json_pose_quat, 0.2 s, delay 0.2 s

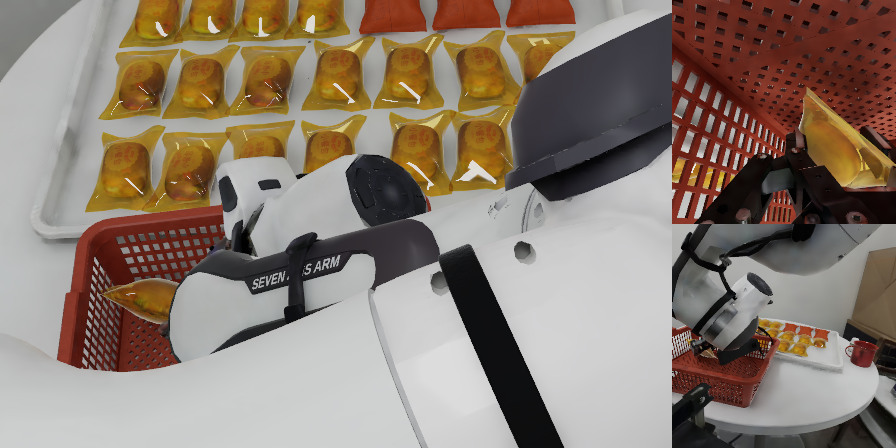R 443 151 26, 13 67 -73, -98 17 -1, 46. Camera -97 -209 855, 61 21 -76, 19 -97 -12
{"arm": {"position": [0.443, 0.151, 0.026], "rotation": [0.284, -0.599, 0.711, 0.233], "gripper": 0.046}}

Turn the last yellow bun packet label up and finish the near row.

{"arm": {"position": [0.439, 0.145, 0.044], "rotation": [0.282, -0.590, 0.720, 0.230], "gripper": 0.006}}
